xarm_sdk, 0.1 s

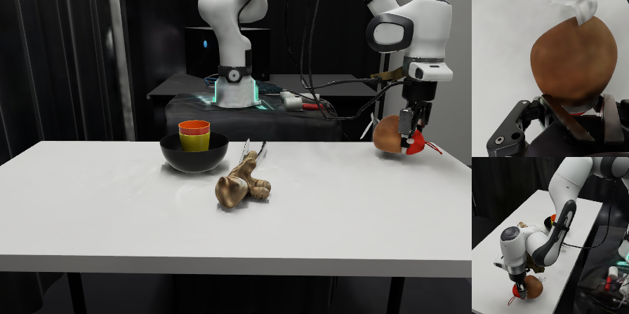R 423 476 51, 0 0 -100, -75 66 0, 63. Camera 1425 80 373, -94 -5 -34, -5 100 -1
arm.set_servo_cartesian([423.4, 475.5, 51.5, 179.8, -0.2, -131.3])
arm.set_gripper_position(629)

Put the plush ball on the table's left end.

arm.set_servo_cartesian([424.4, 475.7, 41.2, 180.2, 0.0, -131.4])
arm.set_gripper_position(228)
